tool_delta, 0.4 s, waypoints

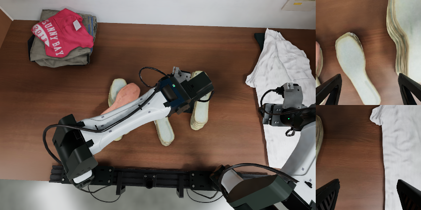R 394 621 183, 0 89 46, 100 1 -2, 80. L 61 638 233, 5 92 38, 98 3 -20, 79. Camera 810, 0 95 31, 100 0 0

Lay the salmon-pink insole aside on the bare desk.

R500500500500500500501 L436343525488495528501
